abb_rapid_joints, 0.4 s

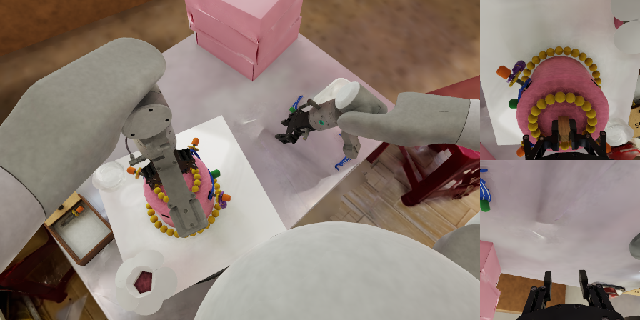R joints 86 78 -103 -115 -103 -44 1, 429 -262 162, 45 26 -85, -63 77 -10, 37. L joints -142 11 132 -94 -38 -36 -64, 360 43 334, 0 0 -100, 0 100 0, 14. Camera 108 37 897, 37 -19 -91, -47 -89 0
T_ROB_R: MoveAbsJ [86.3,78.3,-103.3,-115.4,-102.8,-43.8,0.6], vmax, fine, tool0;
T_ROB_R: g_MoveTo 36.5;
T_ROB_L: MoveAbsJ [-141.7,10.9,132.1,-93.9,-38.2,-35.6,-64.2], vmax, fine, tool0;
T_ROB_L: g_MoveTo 14.0;

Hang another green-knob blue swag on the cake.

T_ROB_R: MoveAbsJ [80.7,55.9,-97.2,-91.9,-97.0,-65.4,13.7], vmax, fine, tool0;
T_ROB_R: g_MoveTo 37.8;
T_ROB_L: MoveAbsJ [-141.7,11.0,132.1,-94.0,-38.2,-35.6,-64.2], vmax, fine, tool0;
T_ROB_L: g_MoveTo 0.0;
